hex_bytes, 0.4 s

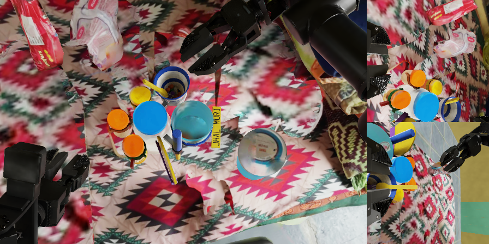R 15 626 373, -78 40 -48, -48 9 87, 24. L -224 636 162, 7 71 70, 98 10 -19, 17. Camera 865, 0 94 35, 100 0 0

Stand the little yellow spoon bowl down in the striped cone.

7AB7D0748800800800B4A800800800800800800C9B
